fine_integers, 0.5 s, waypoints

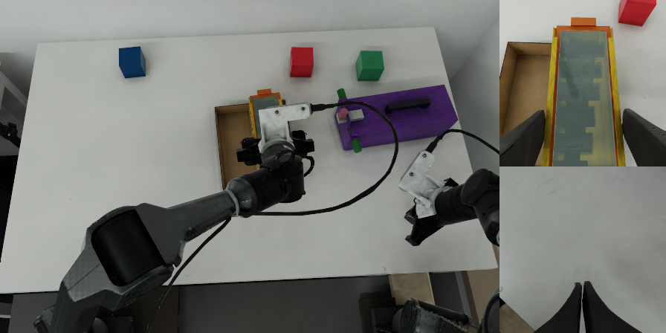R 199 -323 53, 12 13 -98, 75 -66 0, 0. L 358 -55 88, 65 3 -76, 8 -100 3, 69. Camera 0 -1 853, 37 -1 -93, -3 -100 0
19851,-32325,5308,-27894,-12562,-2559,0,35805,-5451,8831,29381,1384,10906,6860

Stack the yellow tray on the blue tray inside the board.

19854,-32318,5307,-27894,-12561,-2559,0,35349,-6393,7747,29587,1294,10717,2798
